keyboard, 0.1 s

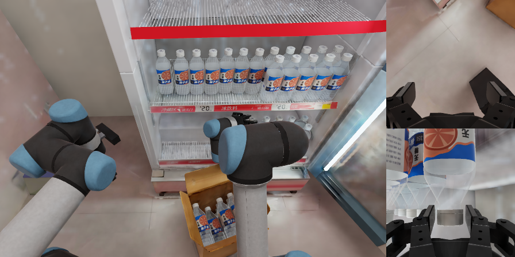R 282 746 731, 77 35 53, -56 -1 83, 38. L -325 626 369, 0 100 -2, 77 -1 -64, 85. Camera 1216, -2 74 67, 100 2 0

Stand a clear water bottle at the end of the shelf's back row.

R> a3 r4 s2 z2
